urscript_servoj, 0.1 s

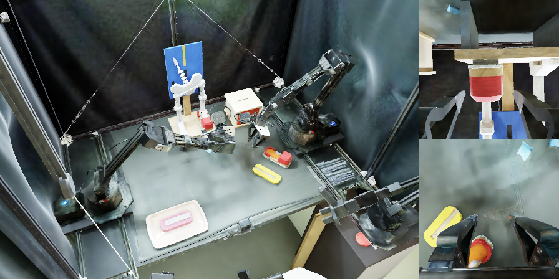R joints -14 -21 63 22 24 -16, 26 -206 60, -5 45 -89, 96 -23 -17, 55. L joints -8 42 -19 69 89 -114, 130 -42 132, 94 0 -33, 1 100 3, 62. Camera -826 349 1153, 63 -26 -73, -38 -92 0
servoj([-0.2398, -0.3689, 1.0937, 0.3924, 0.4178, -0.2813]) # right
rq_move(32) # right
servoj([-0.1372, 0.7313, -0.3258, 1.1985, 1.5546, -1.9933]) # left
rq_move(3) # left

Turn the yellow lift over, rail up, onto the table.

servoj([-0.0636, -0.3479, 1.1153, 0.1713, 0.3842, 0.1157]) # right
rq_move(11) # right
servoj([-0.1447, 0.7092, -0.3321, 1.1948, 1.5519, -1.9907]) # left
rq_move(0) # left
